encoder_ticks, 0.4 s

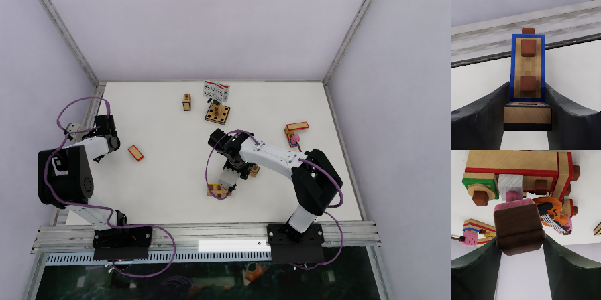R joints 47 96 67 -60 18 -104, 271 -139 98, 25 -19 -95, 49 87 -5, 42. L joints 9 96 47 -9 -54 -52, 323 479 59, 18 85 -50, 98 -21 -1, 31. Camera -154 -36 928, 48 -3 -88, -2 -100 2
2583,3141,2815,1369,2251,862,42,2146,3145,2583,1950,1433,1459,31

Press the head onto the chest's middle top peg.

2583,3143,2816,1367,2247,863,64,2146,3145,2583,1950,1433,1459,0
